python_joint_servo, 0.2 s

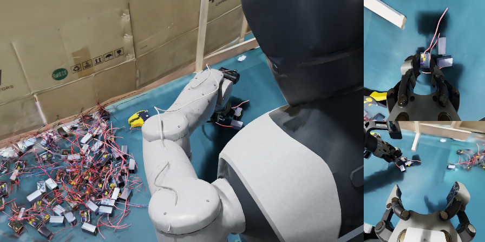R joints -109 -77 124 -132 -52 -28 62, 355 -349 169, 78 21 -60, 25 -97 -1, 121. L joints 17 -104 5 -37 18 -3 -45, 481 -160 30, 23 -36 -91, -84 -54 0, 23. Camera -280 410 1171, 55 -30 -78, -48 -88 0
right.servo_j([-1.894, -1.352, 2.157, -2.308, -0.900, -0.487, 1.080])
right.gripper.move(0.121)
left.servo_j([0.295, -1.821, 0.080, -0.648, 0.312, -0.045, -0.782])
left.gripper.move(0.023)

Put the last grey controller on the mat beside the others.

left.servo_j([0.308, -1.836, 0.088, -0.618, 0.318, -0.057, -0.766])
left.gripper.move(0.000)
